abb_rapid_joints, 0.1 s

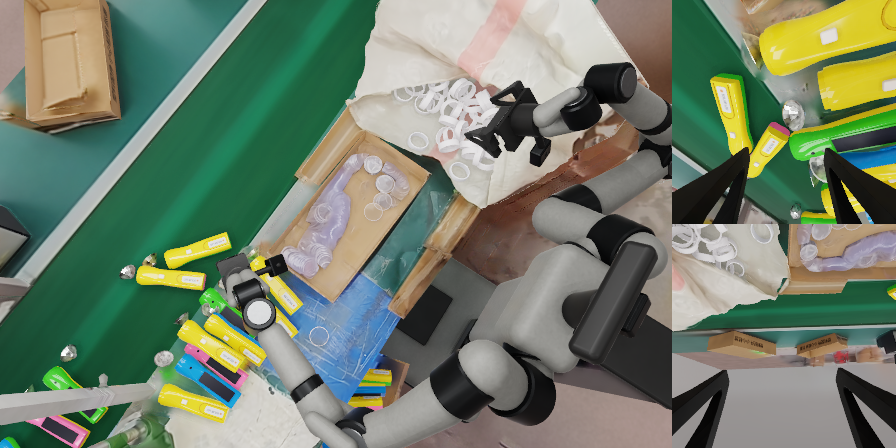R joints 51 79 120 -137 24 -66 -91, 276 -259 389, 65 -3 -76, 5 100 1, 89. L joints -33 49 -32 -94 -47 -11 -67, 557 265 120, 32 4 -95, -79 57 -24, 60. Camera 287 244 1298, 12 -18 -98, -83 -55 0
T_ROB_R: MoveAbsJ [50.7,78.9,120.3,-136.5,24.0,-65.9,-91.4], vmax, fine, tool0;
T_ROB_R: g_MoveTo 89.4;
T_ROB_L: MoveAbsJ [-33.3,48.8,-32.4,-93.7,-46.7,-10.6,-67.4], vmax, fine, tool0;
T_ROB_L: g_MoveTo 59.7;

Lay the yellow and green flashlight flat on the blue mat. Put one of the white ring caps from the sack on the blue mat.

T_ROB_L: MoveAbsJ [-31.9,37.9,-30.0,-85.9,-59.6,-7.7,-61.7], vmax, fine, tool0;
T_ROB_L: g_MoveTo 60.4;
